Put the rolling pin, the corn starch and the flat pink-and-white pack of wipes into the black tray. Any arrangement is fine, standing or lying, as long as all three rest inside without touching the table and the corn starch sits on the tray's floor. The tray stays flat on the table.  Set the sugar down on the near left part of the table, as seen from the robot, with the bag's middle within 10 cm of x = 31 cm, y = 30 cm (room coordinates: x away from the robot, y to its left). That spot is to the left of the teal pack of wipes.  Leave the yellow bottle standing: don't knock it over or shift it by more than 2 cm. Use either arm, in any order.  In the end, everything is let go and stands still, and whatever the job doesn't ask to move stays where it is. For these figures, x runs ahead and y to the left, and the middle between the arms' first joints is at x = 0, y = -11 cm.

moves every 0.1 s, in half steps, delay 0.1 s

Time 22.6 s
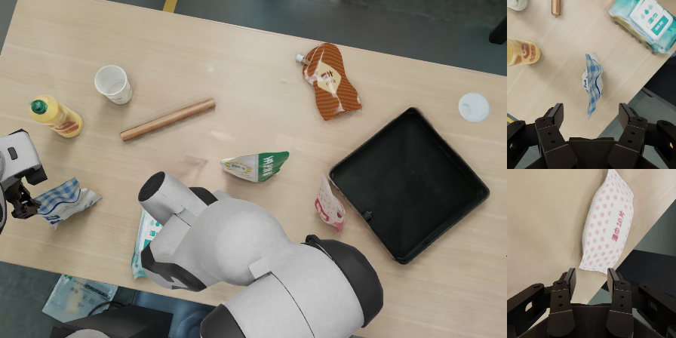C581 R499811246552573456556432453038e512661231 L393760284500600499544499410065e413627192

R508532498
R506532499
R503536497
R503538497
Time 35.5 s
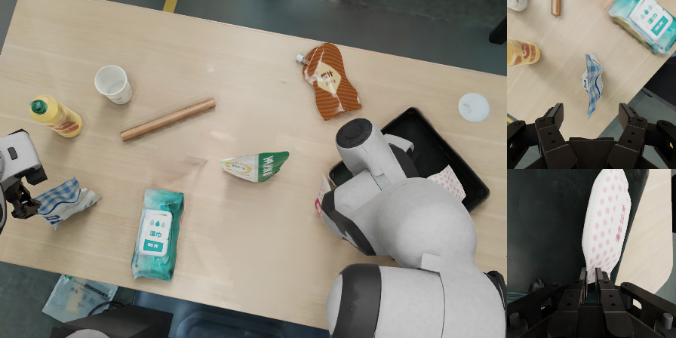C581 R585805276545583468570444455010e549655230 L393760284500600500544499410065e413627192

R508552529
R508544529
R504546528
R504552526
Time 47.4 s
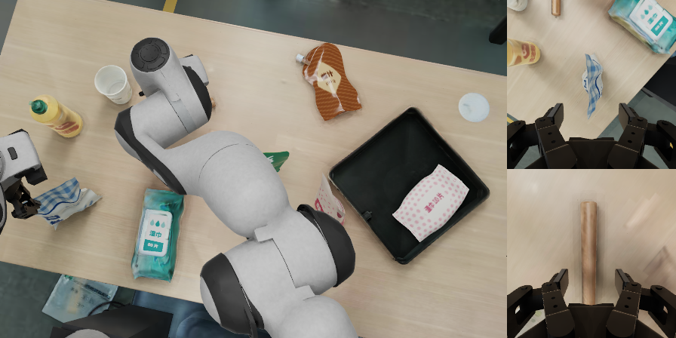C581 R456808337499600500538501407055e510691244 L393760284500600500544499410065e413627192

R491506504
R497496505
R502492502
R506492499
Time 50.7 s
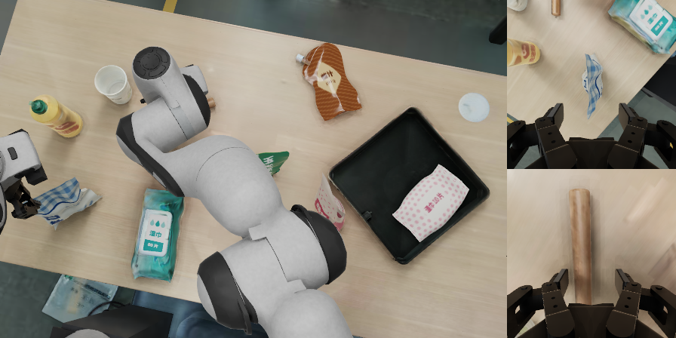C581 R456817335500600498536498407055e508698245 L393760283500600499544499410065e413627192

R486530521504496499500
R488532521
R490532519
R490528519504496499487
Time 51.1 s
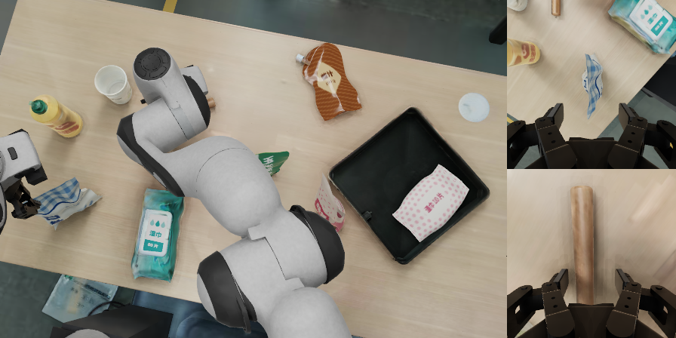C581 R455820335499600498536498407055e508700245 L393760283500600499544499410065e413627192

R490522519504496499487
R490518519504496499488
R489514517
R489514517
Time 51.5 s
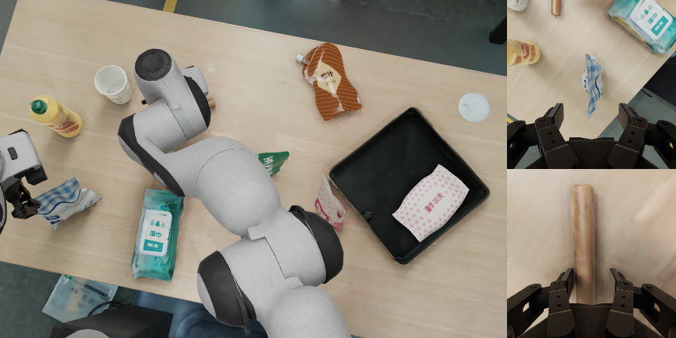C581 R455821335499600498536498407042e508702245 L393760283500600499544499410065e413627192

R489514517
R491512516
R494504520
R499492523
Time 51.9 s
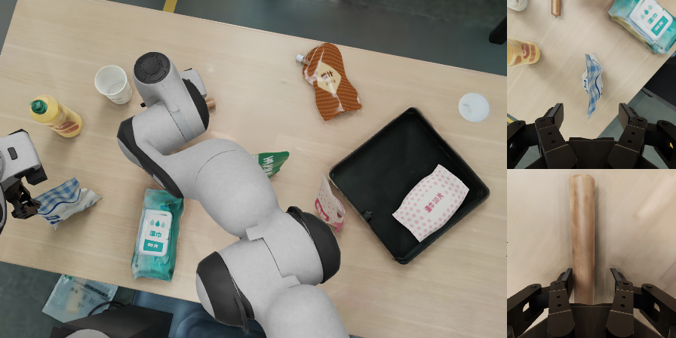C581 R454824335499600498538498407042e507705245 L393760283500600499544499410065e413627192

R502488518
R504488511502502498460
R503492503502502498460
R502494500500500498460
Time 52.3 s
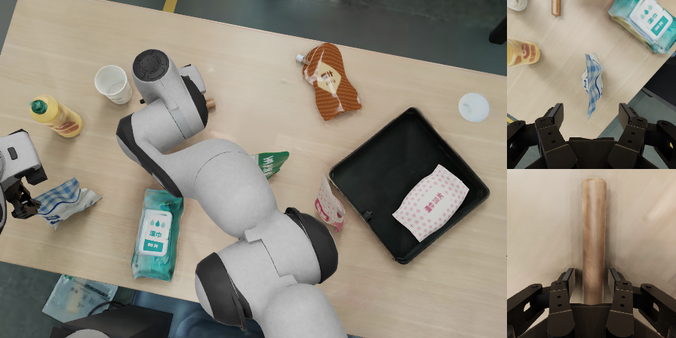C581 R454823338499600500538500407033e506707245 L393760283500600499544499410065e413627192

R501498496500500498475
R501498496500500500476
R502498498500502500476
R502498498500502500476
R502498498
R502498498
R502498498
R502498498
R502498498
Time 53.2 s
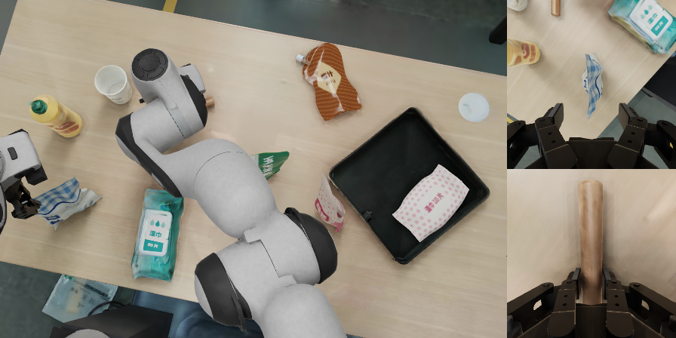C581 R454823338500600500538500407024e506707245 L393760283500600499544499410065e413627192

R502498498
R502498498
R502498498
R502498498
R502498498
hold
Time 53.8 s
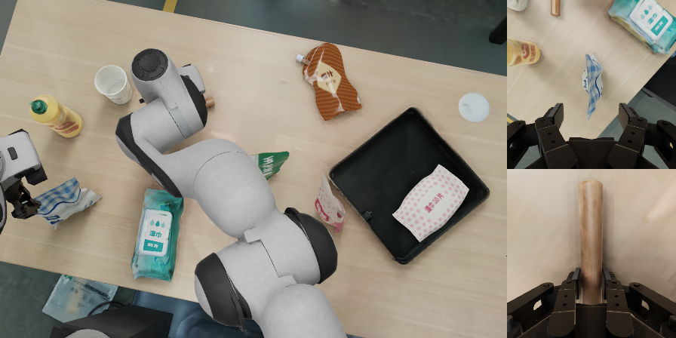C581 R454823338500600500537500407024e506707245 L393760283500600499544499410065e413627192

hold
hold
hold
hold
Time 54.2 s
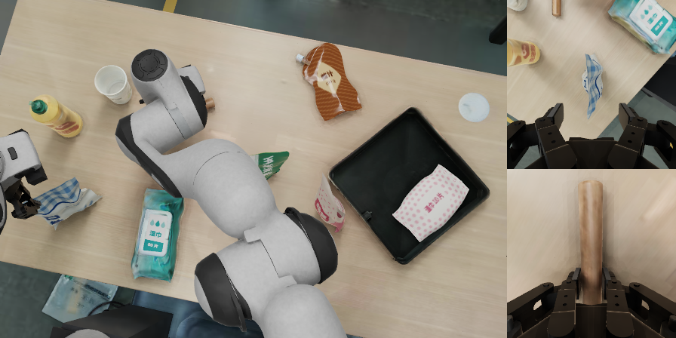C581 R454823337500600499537499407024e506706245 L393760283500600499544499410065e413627192

hold
hold
hold
hold
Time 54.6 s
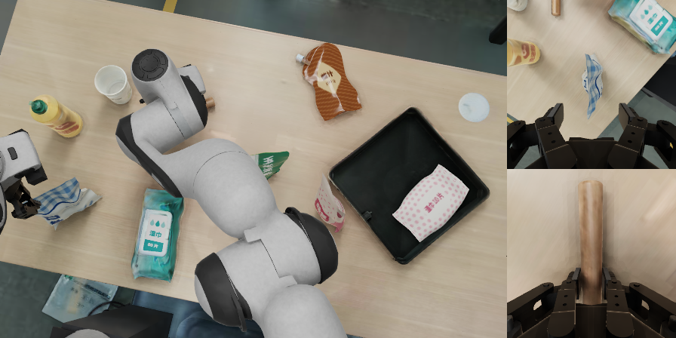C581 R454823337500600500537500407024e506705245 L393760283500600499544499410065e413627192

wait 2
R500474500
R500448500
R524412497500496500490
R546386494
R581376487498494498490
R606378481496490499490
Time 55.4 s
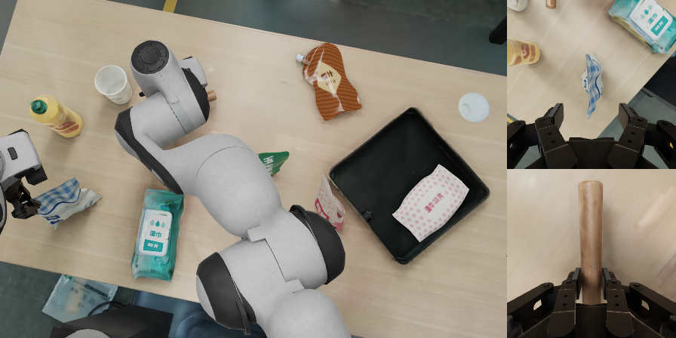C581 R457812339500600501537501407024e509696245 L393760283500600499544499410065e413627192

R626388475496488501490
R631400472496488501490
R631408470497488503490
R626410469498490502490
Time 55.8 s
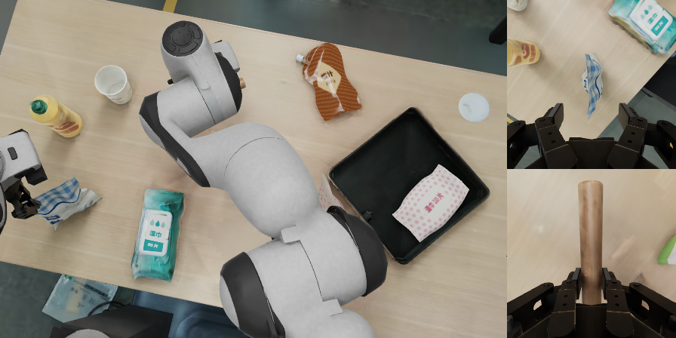C581 R476795339501600501540500408024e519677242 L393760283500600499544499410065e413627192

R621410472498490502490
R617410475499490504490
R616410477499488504490
R616410477497490505490
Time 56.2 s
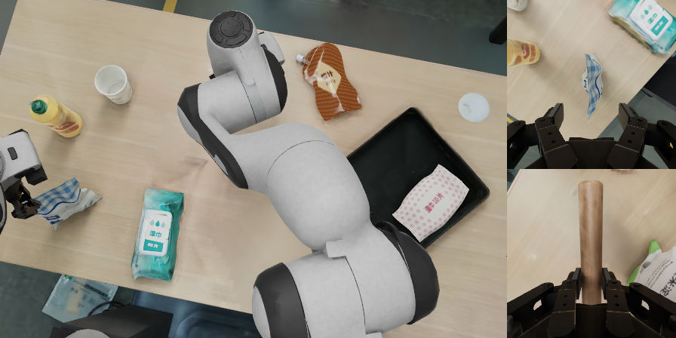C581 R498781337502600501543500410024e529663237 L393760283500600499544499410065e413627192

R601426476497490507490
R587438475495492507490
R574450474495492507490
R546466478493494508490
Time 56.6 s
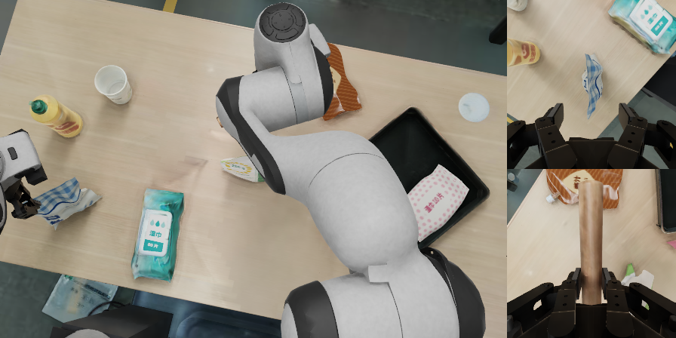C581 R517770335503600502546501411024e536654230 L393760283500600499544499410065e413627192

R546470476493494508490
R550472475495494507490
R562472474495494507490
R551474479495494507490
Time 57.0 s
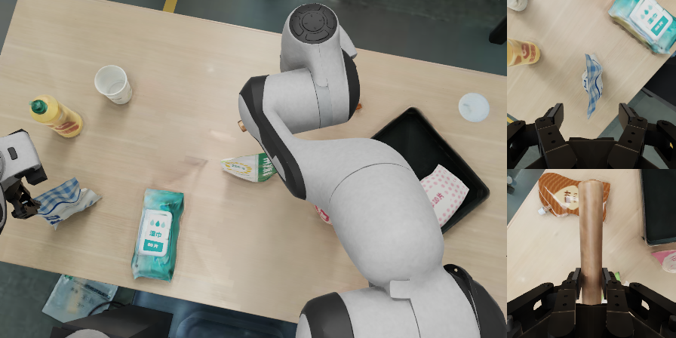C581 R527767332503600501548500412024e540650226 L393760283500600499544499410065e413627192

R557476478495494507490
R560480475497494507490
R567482469497494507490
R552484477497496507490
